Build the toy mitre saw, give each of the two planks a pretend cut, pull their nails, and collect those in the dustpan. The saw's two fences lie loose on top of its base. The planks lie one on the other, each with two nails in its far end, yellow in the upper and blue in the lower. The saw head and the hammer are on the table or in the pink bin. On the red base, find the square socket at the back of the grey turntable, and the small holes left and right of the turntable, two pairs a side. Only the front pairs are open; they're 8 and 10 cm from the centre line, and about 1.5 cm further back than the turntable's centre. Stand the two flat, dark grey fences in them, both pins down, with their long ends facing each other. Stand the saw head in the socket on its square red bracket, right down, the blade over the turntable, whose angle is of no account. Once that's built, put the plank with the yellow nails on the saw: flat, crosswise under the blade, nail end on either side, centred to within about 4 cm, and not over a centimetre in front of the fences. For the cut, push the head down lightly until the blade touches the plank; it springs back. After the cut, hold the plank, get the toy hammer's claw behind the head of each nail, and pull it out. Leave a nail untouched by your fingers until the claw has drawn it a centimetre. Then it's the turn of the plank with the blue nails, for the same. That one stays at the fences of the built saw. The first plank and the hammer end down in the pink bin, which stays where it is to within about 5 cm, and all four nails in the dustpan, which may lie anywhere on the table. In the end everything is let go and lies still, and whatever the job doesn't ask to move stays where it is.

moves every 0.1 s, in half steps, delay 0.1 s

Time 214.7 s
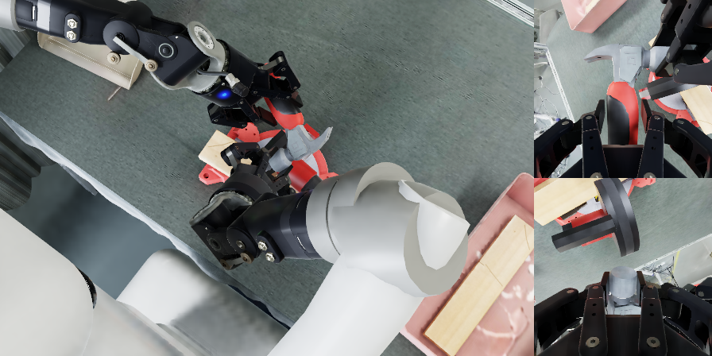C574 R512715316535569564440464571031e532626269 L514707330559581500575445537048e418654346

L498500504
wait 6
L490486500
L478472501
L468470500499496498500
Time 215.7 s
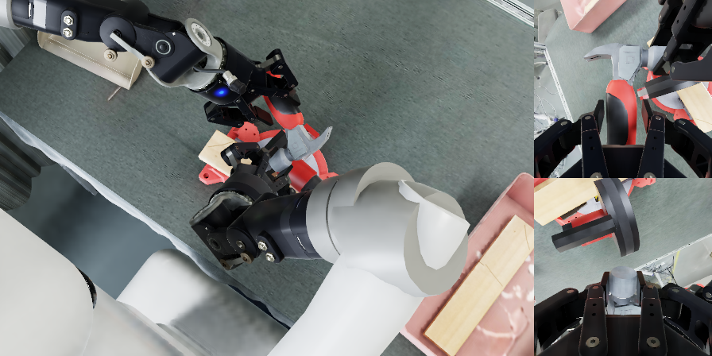C574 R512715316535569564440464571031e533627269 L512705331558581499575446538049e417652346

Re515512497 L460478499493494497500e457464501
R524512486499506506490e537522486 L453496496485488496500e448476502
R547528469498514511490 L447512498482482495500
R558534461498518511490 L451526496482482495500
